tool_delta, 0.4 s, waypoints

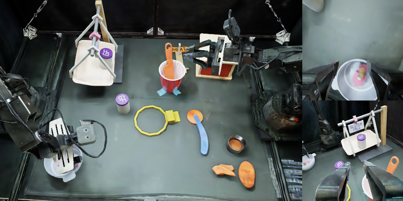R 116 552 513, -95 14 28, 30 20 93, 22. L -232 723 268, 22 94 28, 30 21 -93, 57. Camera 812, 0 85 52, 100 0 0

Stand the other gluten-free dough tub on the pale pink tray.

R500500500500500500501 L554472533524534465505
